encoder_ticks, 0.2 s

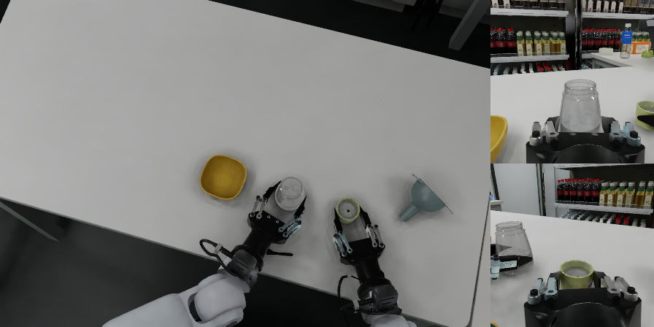R joints -72 64 10 103 16 -11 -5, 511 -77 20, 84 47 -27, 49 -87 1, 48. L joints 62 -61 16 -105 -28 8 -34, 513 45 25, 93 -25 -26, -26 -97 1, 62. Camera 151 36 1272, 30 9 -95, 29 -96 0
1224,2777,2161,3219,2236,1920,1993,48,2752,1352,2231,856,1726,2136,1662,62

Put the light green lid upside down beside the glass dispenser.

1224,2777,2159,3218,2235,1918,1990,4,2753,1353,2233,858,1731,2134,1663,21
